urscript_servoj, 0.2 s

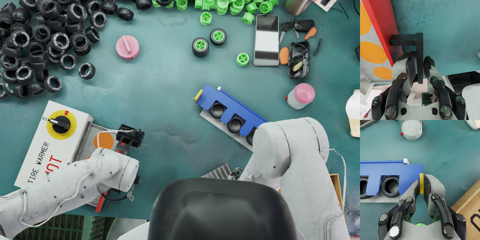R joints 2 -105 -79 -108 137 -9 -82, 316 -227 57, 71 -44 -56, -53 -85 0, 6. L joints 66 -43 -29 -118 45 44 -78, 217 187 44, 0 0 -100, -27 -96 0, 11. Camera 167 31 1299, 17 1 -99, 7 -100 0
servoj([0.0404, -1.8405, -1.3875, -1.8877, 2.3920, -0.1585, -1.4336]) # right
rq_move(241) # right
servoj([1.1533, -0.7520, -0.5063, -2.0557, 0.7817, 0.7619, -1.3542]) # left
rq_move(232) # left

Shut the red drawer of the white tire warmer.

rq_move(255) # right
servoj([1.1598, -0.7260, -0.5264, -2.0508, 0.7514, 0.7330, -1.3342]) # left
rq_move(255) # left
